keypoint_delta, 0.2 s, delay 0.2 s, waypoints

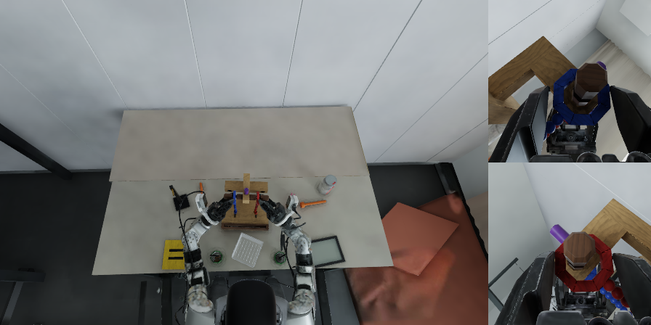R 61 852 276, -71 -48 51, 1 73 69, 45. L -37 849 281, 72 -50 49, -3 -72 -69, 45. Camera 1104, 1 90 44, 100 -1 0

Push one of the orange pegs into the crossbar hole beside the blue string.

R500500500499492492499508508 L500499500501493493500510508
